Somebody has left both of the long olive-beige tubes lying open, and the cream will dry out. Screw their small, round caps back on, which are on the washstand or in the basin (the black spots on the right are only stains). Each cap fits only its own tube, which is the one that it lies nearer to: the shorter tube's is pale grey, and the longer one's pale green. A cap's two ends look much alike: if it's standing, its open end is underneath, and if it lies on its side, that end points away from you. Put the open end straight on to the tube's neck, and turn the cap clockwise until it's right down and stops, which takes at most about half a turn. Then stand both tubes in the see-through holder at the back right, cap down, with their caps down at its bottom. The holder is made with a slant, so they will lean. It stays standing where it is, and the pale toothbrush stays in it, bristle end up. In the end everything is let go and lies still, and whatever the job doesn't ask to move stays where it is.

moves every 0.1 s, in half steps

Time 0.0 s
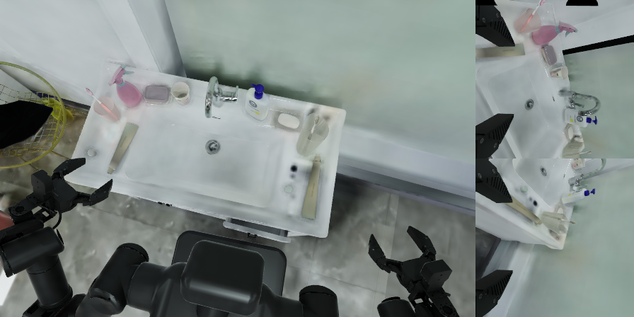C575 R608730261485557580598498520108e573746168 L395733306547557567581503441108e379737199

L499510514493506504460
L497518527484512506460
L496536547471518512460
L495548561462522518465
L500564578455524521481
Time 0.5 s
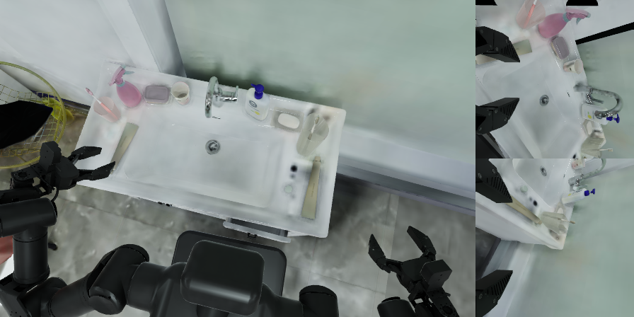C575 R608730261485557580598498520108e573746168 L394740317548574547572497430060e364723215

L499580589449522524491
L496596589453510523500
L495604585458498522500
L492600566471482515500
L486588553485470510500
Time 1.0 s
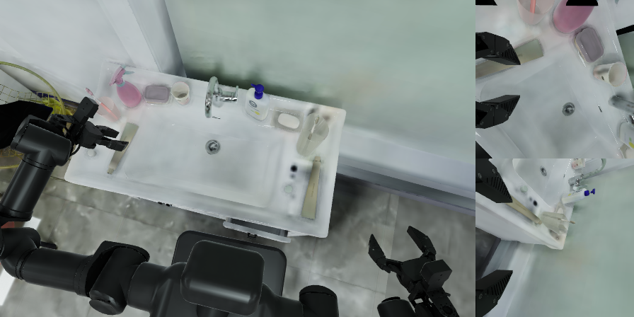C575 R608730261485557580598498520108e573746168 L395763338535592519573485434055e357698249

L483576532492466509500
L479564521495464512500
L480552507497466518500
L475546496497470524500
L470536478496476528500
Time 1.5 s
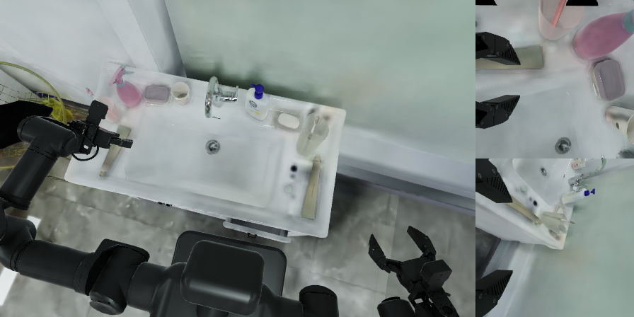C575 R608730261485557580598498520108e573746168 L390777342514596524591497460055e358691255

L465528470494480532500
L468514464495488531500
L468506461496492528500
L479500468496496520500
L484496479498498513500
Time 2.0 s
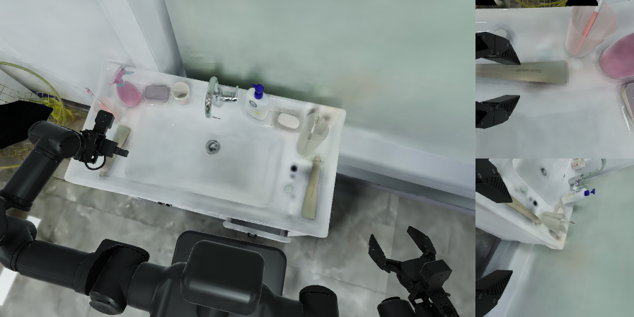C575 R608730261485557580598498520108e573746168 L382780333488597520593518468055e358692254

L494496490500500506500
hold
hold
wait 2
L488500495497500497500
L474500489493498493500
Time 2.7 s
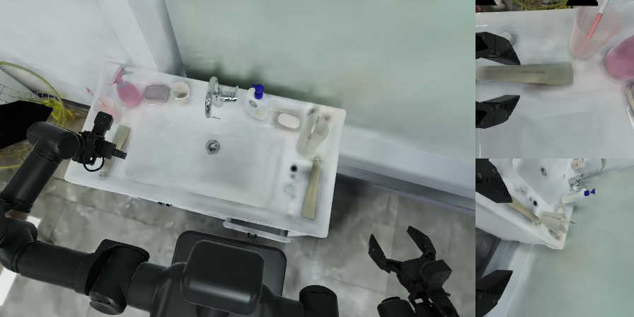C575 R608730261485557580598498520108e573746168 L380780331488598519593517467055e358693253

L472504490491498490500
L475508493492498488500
L482514495492498491500
L489518497491496490500
L492530499495498494500
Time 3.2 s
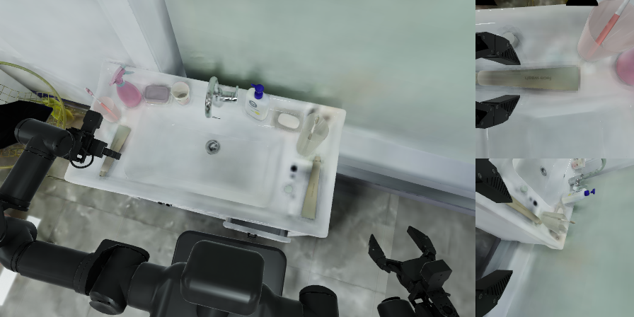C575 R608730261485557580598498520108e573746168 L376782331498599512595506468055e358692254

L490540501496500498500
L496542498
L496536501
L497524497
L496510496
